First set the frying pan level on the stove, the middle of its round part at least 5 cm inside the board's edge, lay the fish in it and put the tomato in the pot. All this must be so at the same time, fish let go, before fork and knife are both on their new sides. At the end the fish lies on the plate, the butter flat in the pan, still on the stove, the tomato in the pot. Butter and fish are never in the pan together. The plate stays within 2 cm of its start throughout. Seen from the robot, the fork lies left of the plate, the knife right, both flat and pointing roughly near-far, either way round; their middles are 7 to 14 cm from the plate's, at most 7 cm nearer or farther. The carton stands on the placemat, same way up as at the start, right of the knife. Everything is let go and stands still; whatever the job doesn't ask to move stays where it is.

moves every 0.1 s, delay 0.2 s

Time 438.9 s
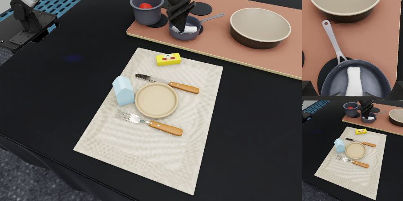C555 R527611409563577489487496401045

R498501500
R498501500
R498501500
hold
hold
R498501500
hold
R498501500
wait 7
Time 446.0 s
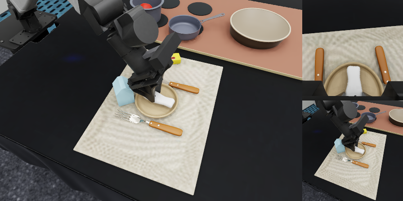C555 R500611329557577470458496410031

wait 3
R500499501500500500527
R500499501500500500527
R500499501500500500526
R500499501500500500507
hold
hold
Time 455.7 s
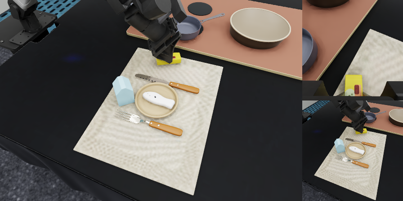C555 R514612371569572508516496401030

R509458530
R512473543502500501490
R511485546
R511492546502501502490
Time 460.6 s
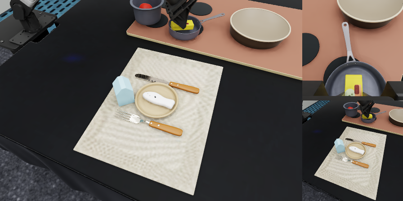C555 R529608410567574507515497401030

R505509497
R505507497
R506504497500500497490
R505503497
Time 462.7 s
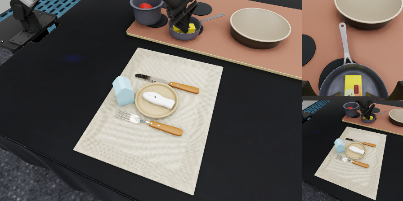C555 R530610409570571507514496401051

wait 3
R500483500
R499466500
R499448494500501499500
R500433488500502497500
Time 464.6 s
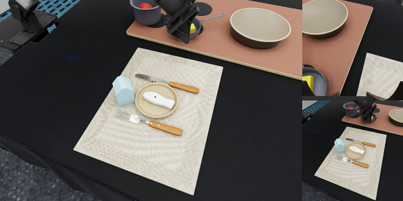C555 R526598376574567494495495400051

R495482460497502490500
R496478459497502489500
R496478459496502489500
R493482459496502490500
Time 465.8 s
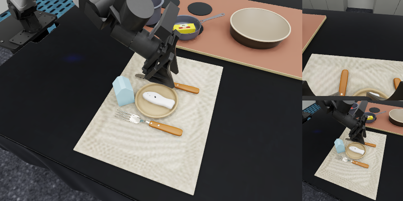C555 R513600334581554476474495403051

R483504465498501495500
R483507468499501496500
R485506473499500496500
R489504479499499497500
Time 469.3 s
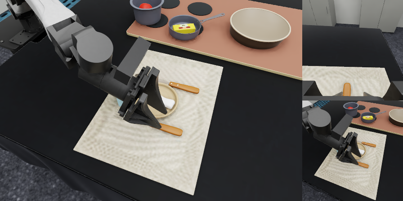C555 R504599303586538466466492406038

R512529512505500504500
R512523510503500503500
R511520509503500503500
R509519508503501502500
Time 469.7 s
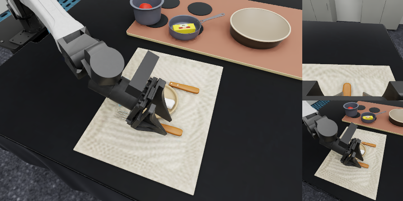C555 R507606302585541467467494406037

R508519508503501502500
R507519508503501503500
R508520507503501502500
R509519508502501502500
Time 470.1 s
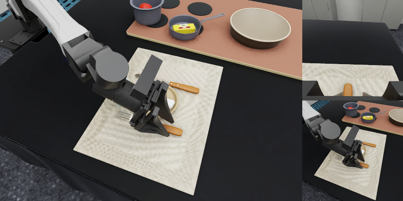C555 R508608302585541468468494406037

R508517509503501502500
R508514509502501502500
R507511508
R506509507
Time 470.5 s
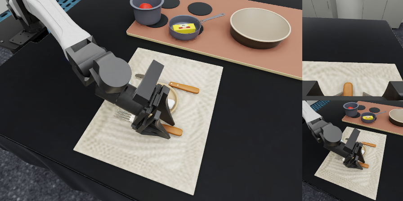C555 R509611302585542469468494405037

R506509507
R506509507
R505509507
R503508505
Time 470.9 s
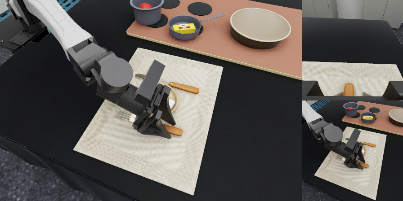C555 R510612303585542469468494405037

R500505502
R497502499
R496501497
R497501498
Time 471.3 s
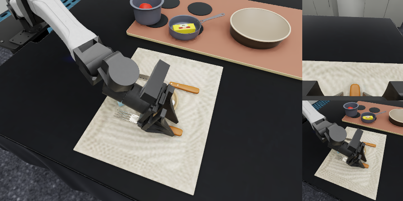C555 R512614305585543469468495405037

R497501499
R498501499
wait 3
R500500501500500500464
R500500501500500500464
R500500501500500500477
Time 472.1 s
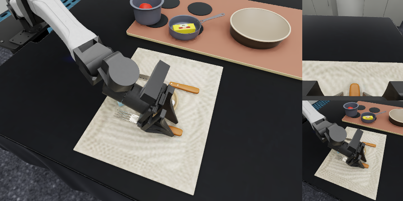C555 R511614305585543469468495406030

R500500500500500500484
R499500500500500500484
R500500500500500500484
R497482502
R494464503
R489443506
R485422509
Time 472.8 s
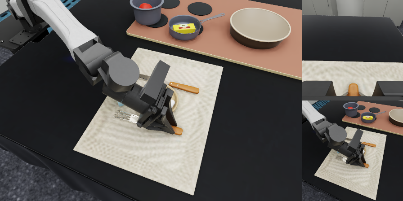C555 R511614305584544469468495406018

R488423505
R487410504496500496490
R490429501495500496490
R485427504496500497490
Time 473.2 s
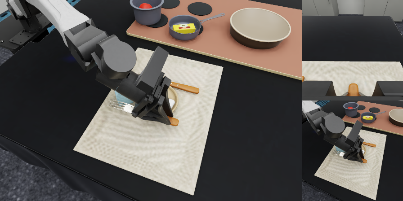C555 R508605308583548471468498405018

R488428507496500496490
R491424512496500496490
R494429508494500495490
R508442514494500494490
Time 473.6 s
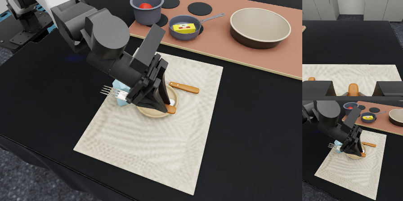C555 R506595311582550471468499405018

R522456520494500494490
R525466521495500495490
R533471529495499494490
R536475530495500494490
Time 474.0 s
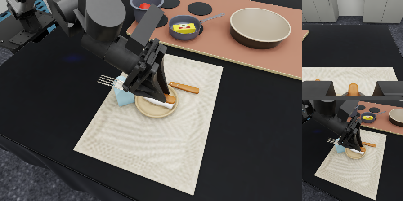C555 R506589313582549470467498406018

R536479527495501494490
R526479516495502494490
R521484518495502494490
R519489521495503494490
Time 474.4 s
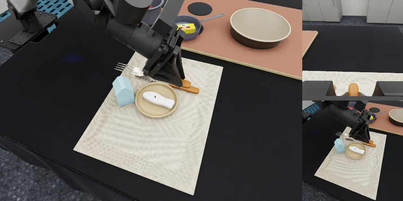C555 R516589325582549472469498405018

R519493529496503494490
R516476521494502492490
R519458525492501489490
R519446526490501486490
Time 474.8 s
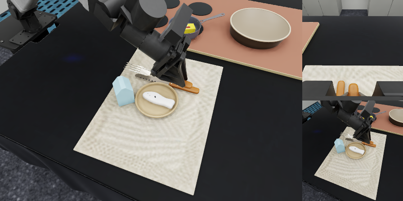C555 R519602334579555473468499405018

R518445530490502485490
R517446521491501485490
R517462518492501486490
R514477514493502488490
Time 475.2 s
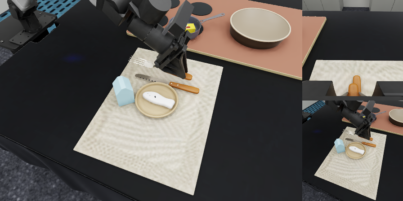C555 R521603345579555472468498405018

R510482510494502490490
R510487503495502490490
R513483499494501489490
R514484497494501488490
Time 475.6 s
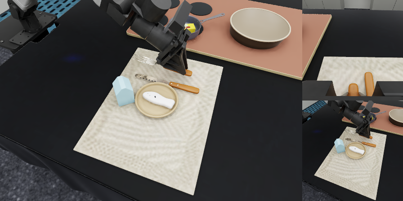C555 R522608351579554471468497405018

R513489497495500490490
R512493498495500491490
R512496499496500492490
R510500499497500494490
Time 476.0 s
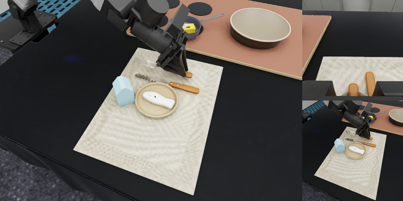C555 R523610351581550470467496406018

R509501500497500495490
R509503500498500496490
R508506501498499496490
R508507501498499496490
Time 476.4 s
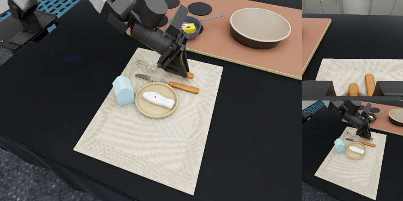C555 R524610350583547468467496406018

R508508502498499497490
R508504502498499497490
R508500502498499496490
R508497501498499496490
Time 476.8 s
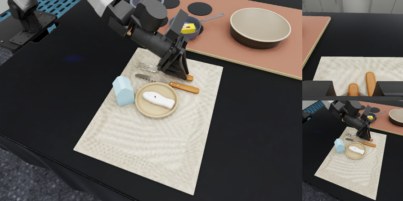C555 R524613350583547468467496406018

R508497502498499496490
R507497502498499497490
R507497502498499497490
R506498502499499497490
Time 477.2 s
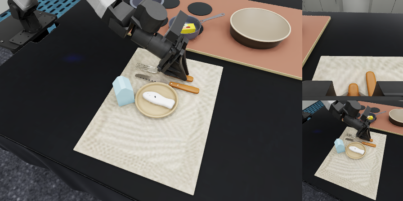C555 R524614350583546468467495406018

R505499501
R502500500
hold
hold
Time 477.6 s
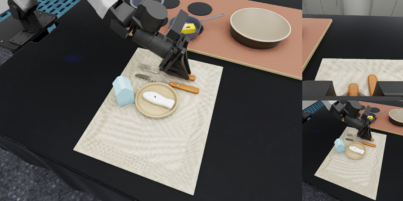C555 R525613351584544468467495406018

hold
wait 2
R500499500500500500522
R500499500500500500522
R500499500500500500521
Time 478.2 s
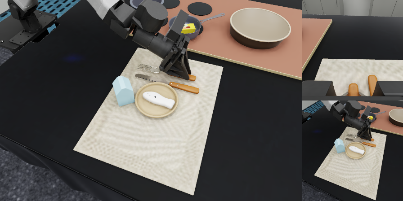C555 R526613351584543468467495406018

hold
hold
hold
hold
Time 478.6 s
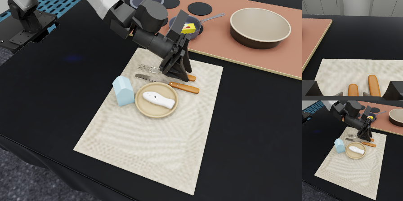C555 R526613351584543468467495406038

hold
R499481499
R499463499
R493447496501501505500
R488430493502501507500
R490431493501501504500
R481443490501500505500
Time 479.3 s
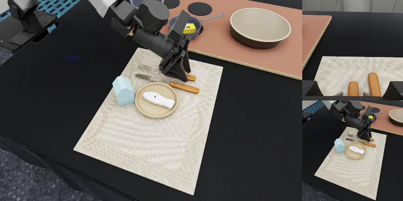C555 R525612351582548469467496406038

R471463486502501507500
R465481484503501510500
R470487486502500508500
R478486490500499505500
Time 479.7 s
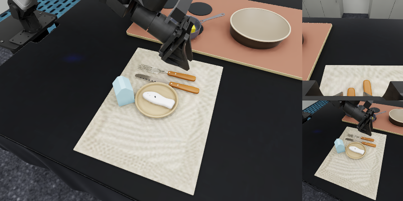C555 R523601349580552469466497406038

R486483494499497502500
R490483496499497501500
R490485496499497501500
R489487494
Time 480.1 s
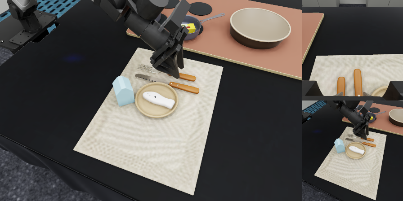C555 R517604346576558469465497407038

R488488492
R488491492
R488493493
R490490495
